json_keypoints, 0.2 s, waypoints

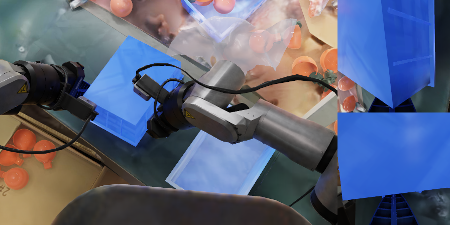R 366 43 62, 7 44 -89, 84 -51 -18, 0. L 435 212 69, 29 -40 -87, -78 43 -46, 0. Camera 119 -17 932, 30 3 -95, 8 -100 0
{"right": {"points": [356.8, -10.0, 168.8, 357.3, 48.4, 63.5, 374.1, 38.2, 59.8]}, "left": {"points": [399.3, 260.1, 173.2, 426.8, 216.4, 64.4, 442.4, 207.9, 73.6]}}

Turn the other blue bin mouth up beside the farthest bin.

{"right": {"points": [337.2, 1.2, 219.8, 346.2, 58.0, 114.0, 363.3, 47.8, 111.9]}, "left": {"points": [387.2, 260.1, 211.8, 415.9, 205.9, 108.1, 430.7, 197.5, 118.6]}}
